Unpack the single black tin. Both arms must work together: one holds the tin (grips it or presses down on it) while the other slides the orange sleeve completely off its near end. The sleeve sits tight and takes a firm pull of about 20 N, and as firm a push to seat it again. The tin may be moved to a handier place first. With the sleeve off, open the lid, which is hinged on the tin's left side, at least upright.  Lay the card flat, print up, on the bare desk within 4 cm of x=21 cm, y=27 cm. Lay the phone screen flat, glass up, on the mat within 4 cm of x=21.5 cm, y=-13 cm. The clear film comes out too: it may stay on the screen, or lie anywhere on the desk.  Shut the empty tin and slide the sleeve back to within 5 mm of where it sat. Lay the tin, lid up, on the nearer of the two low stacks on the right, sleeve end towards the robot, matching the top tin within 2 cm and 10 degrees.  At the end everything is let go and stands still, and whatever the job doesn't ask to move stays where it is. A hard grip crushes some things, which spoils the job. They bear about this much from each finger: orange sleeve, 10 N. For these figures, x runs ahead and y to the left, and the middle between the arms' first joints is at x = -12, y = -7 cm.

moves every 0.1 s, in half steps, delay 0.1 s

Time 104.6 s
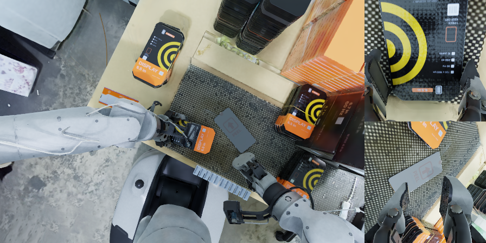C592 R538648220455580540467443575039e624578141 L495676237545589489471503404091e403575233

L508502498504500514490
L510498498502500508490
L512494501
L508494503
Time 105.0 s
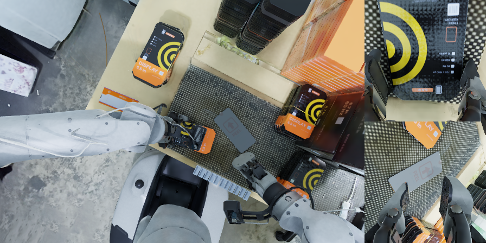C592 R538648220455579540467443575039e624578141 L495677236539592491470503404090e405577234

L506494504
L506494504
L506494504
L504496503
L503496501
hold
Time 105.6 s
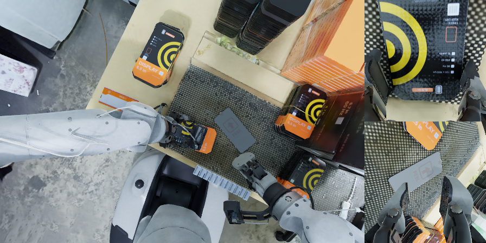C592 R538648220455579540467443575039e624578141 L496676237539592491471503404090e405577234

hold
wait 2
R484510508489512505540 L500500500500500500519
R467520515478522510540 L500500500500500500519
R460518519479520512540 L488472503500500500515
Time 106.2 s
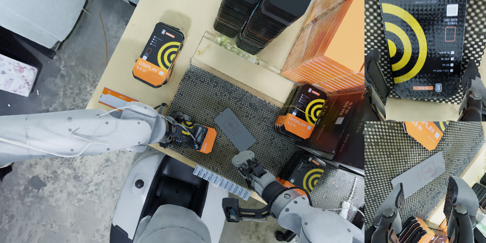C592 R536650220455581537475449582071e622582144 L496676237539591491471503404106e404575234

R464514517483518510538 L477446507499498498500
R467514515484518508526 L473432513
R477508509491510504512 L482458509
R478508510490510507500 L472468511501496497500
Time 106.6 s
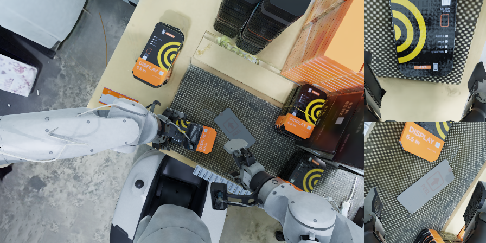C592 R531653223455583534487457589108e618589150 L492666238540591491472503404108e398570231

R477514511486514507500 L451468512498492496500
R470516516484516508500 L436462519498490496500
R478508510490510507500 L459476513499494498500
R480508509492510506500 L459478513499492498500
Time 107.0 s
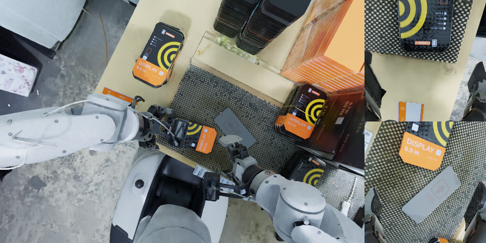C592 R527655225454584530498465594108e615594154 L482660241543590492476502403108e389564226

R478512510487514506500 L451472512497492495500
R470514512484516508500 L434466520498490496500
R478508510489512505500 L454478515499494498500
R478510510489510505500 L456476514501492497500
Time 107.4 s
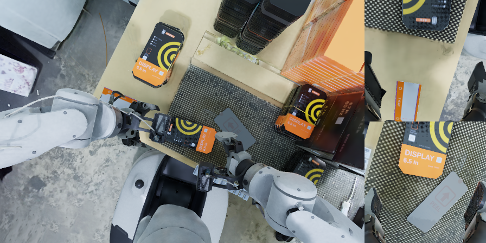C592 R523658226453584527508474596108e611597158 L472654243546589492481501402108e382558219

R477514511486514507500 L447470514498492496500
R473514513484516508500 L432466521498490496500
R479508508489512505500 L455478517499492498500
R475512512486516507500 L452478516499492498500
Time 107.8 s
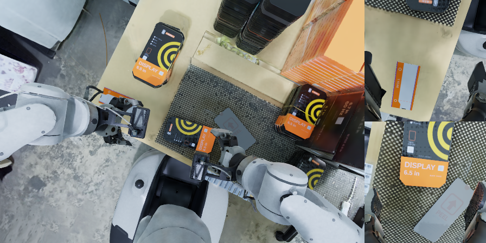C592 R519660228452585523519484597108e607601161 L462648246548587494487500401108e377552211

R470518512480520509500 L451474514498492496500
R474514510486514507500 L456480519501492497500
R473516508495506503500 L478494510
R469518510 L493500503
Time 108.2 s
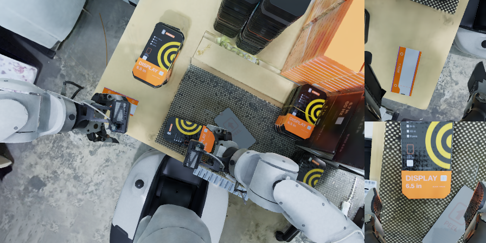C592 R514663230451585520529494596108e602604164 L456644247551586495490500401108e375549206

R469520508 L496502502
R474516506 L496502502
R479514503
R484510503
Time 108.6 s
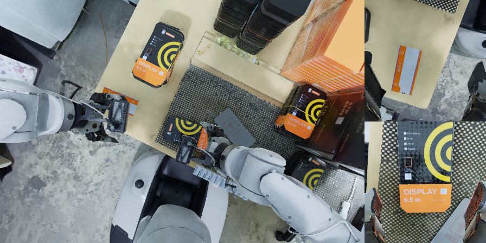C592 R510667232451585520529494596108e598606167 L456644247551586495490500401108e375549206

R486508502
R487508502
R487508502
R487508502
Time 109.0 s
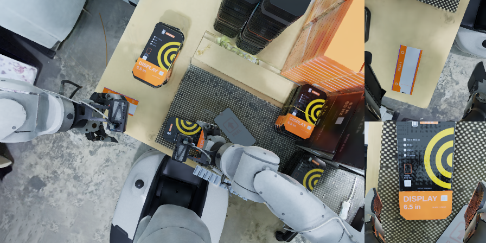C592 R508668232451585520529495596108e596607168 L455645248551586495490500400108e375549206

R487508502
R491506500
R495504498
hold
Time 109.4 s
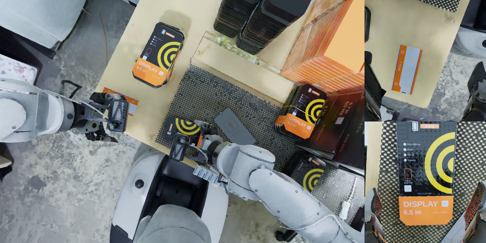C592 R506669233451585520529495596108e595608168 L455645248551586495490500400108e375549206

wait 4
R489518505
R483530510
R481534507
R483526506
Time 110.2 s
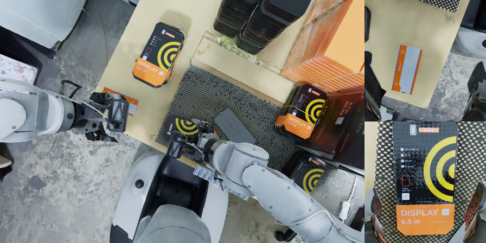C592 R504674234451585520529494595108e593609169 L455645248551586495490500400108e375549206

R486520504
R488516503501500502500
R493512503
R494512501
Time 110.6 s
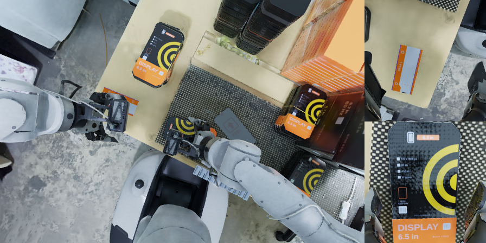C592 R501677235450584520529494595108e590610170 L455645248551586495490500400108e375549206

R495510503
R492512502
R492512502
R496508500
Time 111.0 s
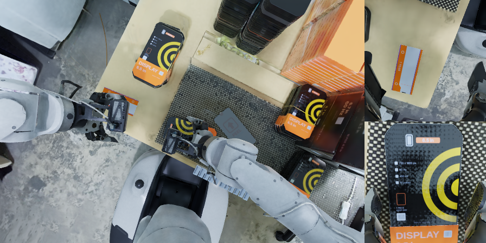C592 R500679236450584520529494595108e589611170 L455645248551586495490500400108e375549206

hold
hold
hold
hold
R500500500500500500466
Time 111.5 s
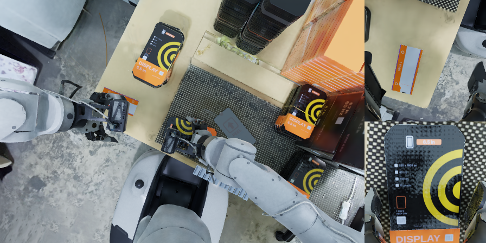C592 R500680236450584520529494595108e588611171 L455645248551586495490500400108e375549206

R500500500500500500466
R500500500500500500477
R503502501500500500483
R503502501500500500483
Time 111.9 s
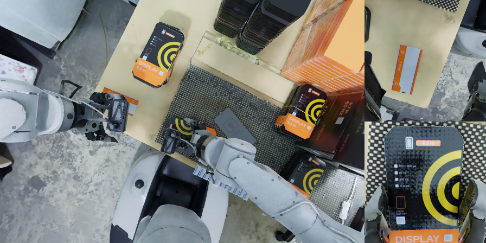C592 R500679236450584520529494596092e588611170 L455645248551586495490500400108e375549206

R503502501499500498483
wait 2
R523470493500518500490
R545440487500534500490
R557444480501536502490
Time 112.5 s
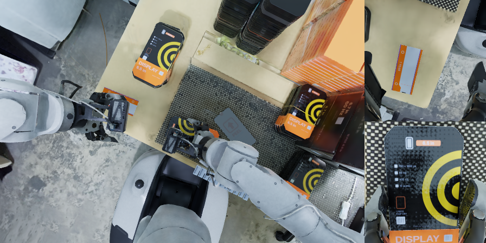C592 R504674235454585526540494591092e591611167 L455645248551586495490500400108e375549206

R565466478501534502490
R554488479498524501490
R553488481500524500490
R561484480500530500490
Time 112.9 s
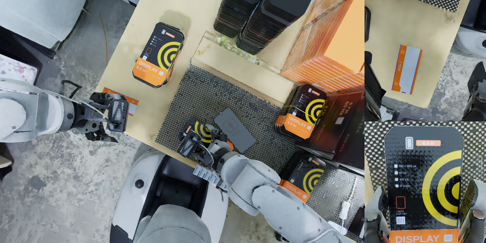C592 R515670232459584535559494581092e599609157 L455645248551586495490500400108e375549206

R552488480500524500490
R555488480500524500490
R563484479500530500490
R554486483500524500490
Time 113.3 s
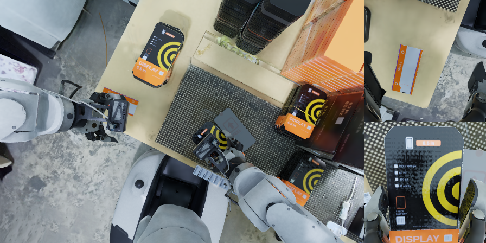C592 R527667228468584543574494567092e604606148 L455645248551586495490500400108e375549206

R552488480500524500490
R561484480501530502490
R550488480500524500490
R553488481500524500490
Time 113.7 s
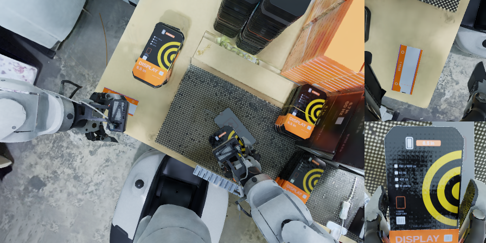C592 R538665224476585548585494553092e609602140 L455645248551586495490500400108e375549206

R561484480500530500490
R553488481500524500490
R551490478500524500490
R561488475500530500490
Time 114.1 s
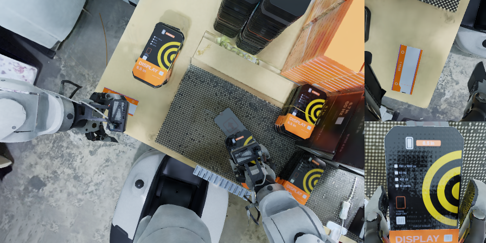C592 R549663221485584552593494536092e613596134 L455645248551586495490500400108e375549206

R550490479500524500490
R550494479500526500490
R559494474500534500490
R567496468500538500490
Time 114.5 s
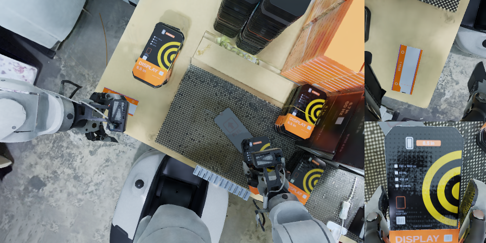C592 R561662216497584554599494514092e616590128 L455645248551586495490500400108e375549206

R564496467500540500490
R566498466500540500490e501478460
R564498467500538500490e495482458
R564502463498538501490
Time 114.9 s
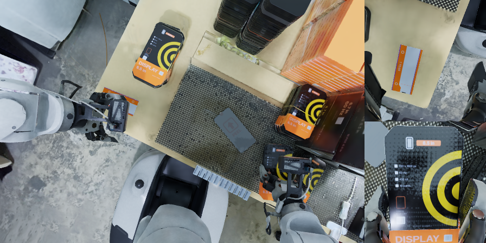C592 R575661210513584553599494485092e616586121 L455645248551586495490500400108e375549206

R562502464498538501490
R561500471498536501490
R550504474499530503490e454524440
R535504481499522503490
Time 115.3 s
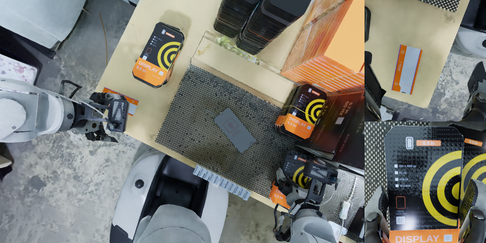C592 R587661205525584548592494462092e613586112 L455645248551586495490500400108e375549206

R529506486497518504490
R526504494498514501490
R525504497500512500490e466524476
R518502496499510503490e463524473
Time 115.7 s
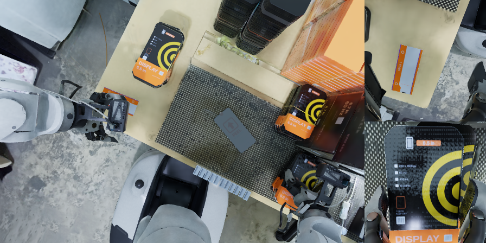C592 R593663202529585544588494454092e608588107 L455645248551586495490500400108e375549206

R515502495499510503490
R514500498501508502490
R513502498e471518485
R513502498500506500490e463524482
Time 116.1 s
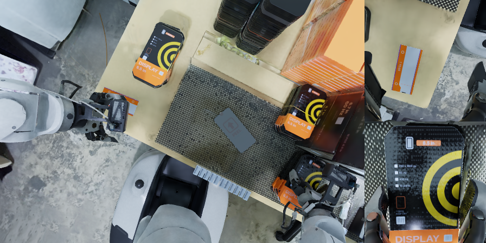C592 R596663202530586542586494450092e603591104 L455645248551586495490500400108e375549206

R512502497498508501490
R507500501
R504496505e487508495
R502496504e487508495
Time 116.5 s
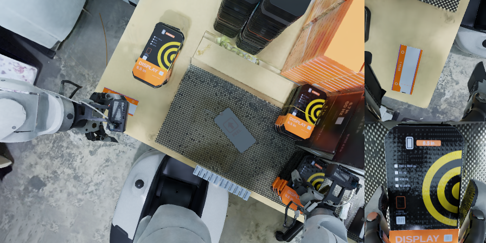C592 R597664201531586540585494447092e600594103 L455645248551586495490500400108e375549206

R499498503
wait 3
R502502504
R503506507504500500490
R506510508e459524488
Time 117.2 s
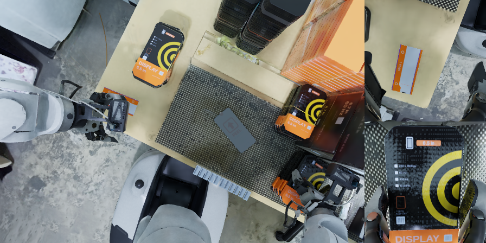C592 R598664202531585542585495447092e597595102 L455645248551586495490500400108e375549206

R503512501e452528487
R501512497
R499512498
R502512499e468518493
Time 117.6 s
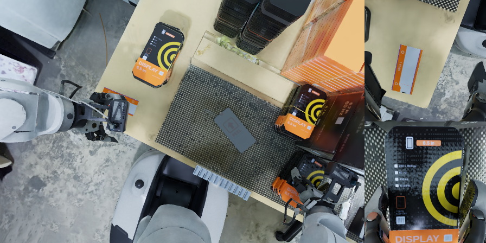C592 R598666202531585542585495447092e591599100 L455645248551586495490500400108e375549206

R500500500
R500500500500500500490
hold
hold
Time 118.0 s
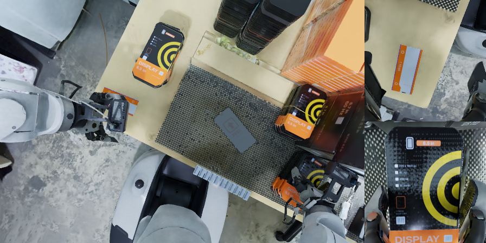C592 R598666203531585543585495448092e589600100 L455645248551586495490500400108e375549206

hold
Re512494501
R500502500500500500517
R500502500500500500517e495502498
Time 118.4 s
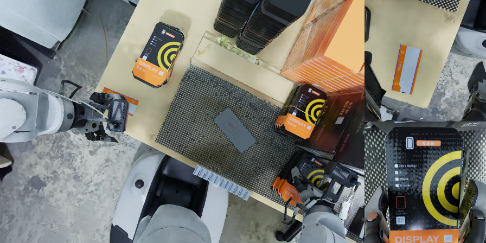C592 R598666203532585543585495448094e589600100 L455645248551586495490500400108e375549206

R500500500500500500514e490504498
hold
hold
hold
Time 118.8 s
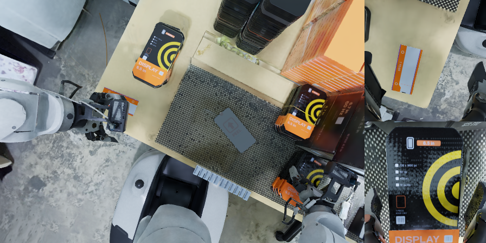C592 R598666203532585543585495448108e588599098 L455645248551586495490500400108e375549206

hold
R496476495510500493500
R490450489521498488500
R485450483519498489500
R487460482515500490500e439478451
R492480488509500496500e450494470
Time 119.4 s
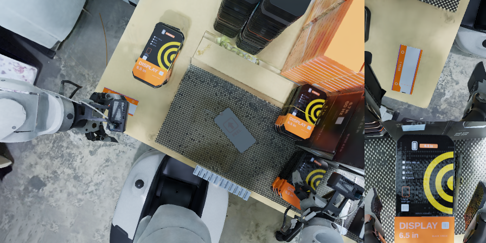C592 R597656202538575555586494449108e584595092 L455645248551586495490500400108e375549206

R496498491
hold
hold
hold
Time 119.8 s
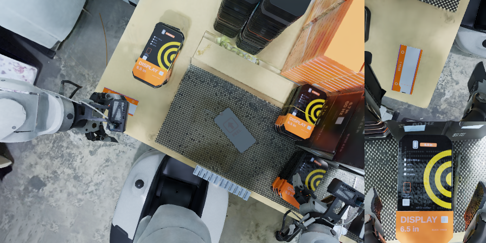C592 R596656201538574555585495448108e579595089 L455645248551586495490500400108e375549206

hold
hold
hold
hold
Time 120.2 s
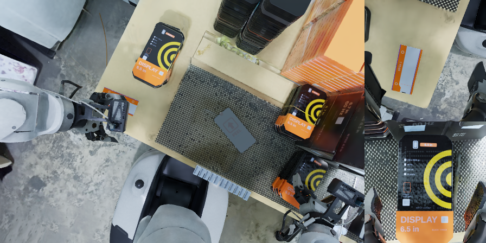C592 R596656201538574555585495448108e579595089 L455645248551586495490500400108e375549206

hold
hold
hold
hold
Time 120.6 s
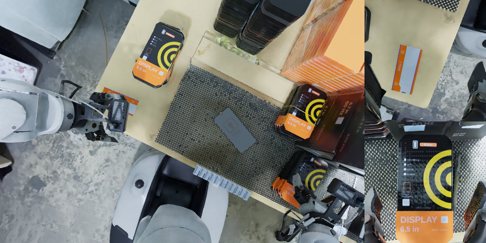C592 R596656201538574555585495448108e579595089 L455645248551586495490500400108e375549206

hold
hold
hold
hold
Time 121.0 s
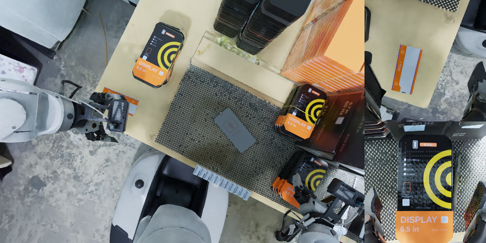C592 R596656201538574555585495448108e579595089 L455645248551586495490500400108e375549206

done
